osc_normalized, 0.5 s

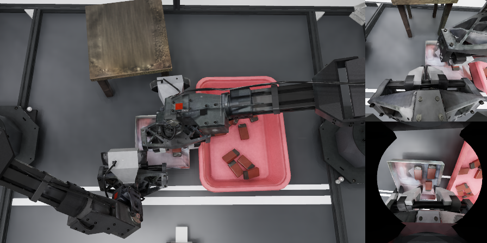R -12 12 57, -10 -1 -100, 13 -99 -1, 35. L -31 110 54, 75 3 -66, 5 -100 0, 2. Camera -172 0 795, 29 -1 -96, 0 -100 1

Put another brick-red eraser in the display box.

[0.077, -0.179, 0.262, -0.002, -0.029, 0.004, 0.11, 0.000, 0.000, 0.000, 0.000, 0.000, 0.000, 1.00]
